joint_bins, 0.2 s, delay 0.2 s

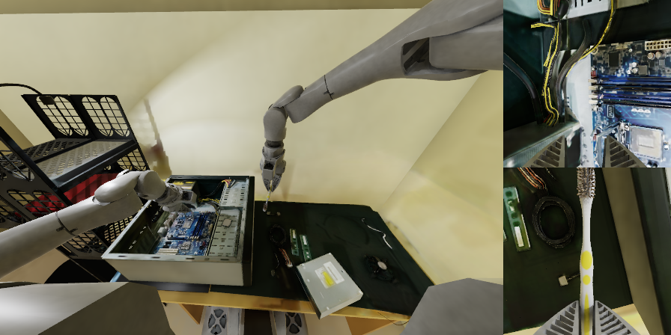R joints 54 -19 -136 -97 17 11 55, 377 -71 238, 13 -4 -99, 31 95 0, 11. L joints 77 70 9 -129 27 36 -60, 369 327 132, 51 -3 -86, -86 5 -51, 34. Base. Camera -116 23 676, 84 -1 -55, -1 -100 0

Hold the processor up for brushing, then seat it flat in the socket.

128 128 128 128 128 128 128 10 131 130 123 126 127 129 127 74 128 128 128
